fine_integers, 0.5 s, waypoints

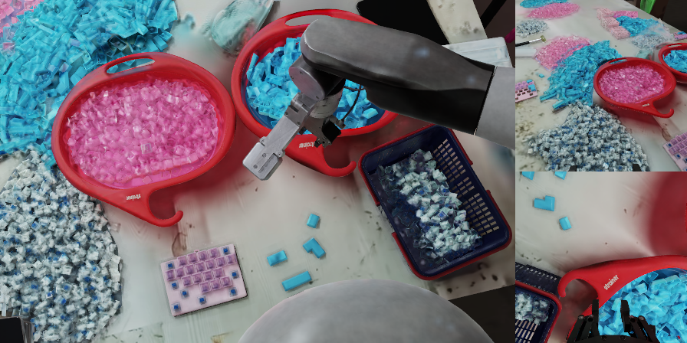R 440 -112 166, -1 -1 -100, 81 58 -1, 27. L 248 435 269, 74 -30 -60, -36 -93 2, 69. Camera 130 48 1072, 28 -6 -96, -22 -98 0
43970,-11248,16645,-14299,-27935,120,2661,24778,43544,26862,26134,-4744,13068,6940

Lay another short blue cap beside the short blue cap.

47080,-11145,18739,-15681,-27218,-2,2654,24778,43544,26862,26134,-4744,13068,6940
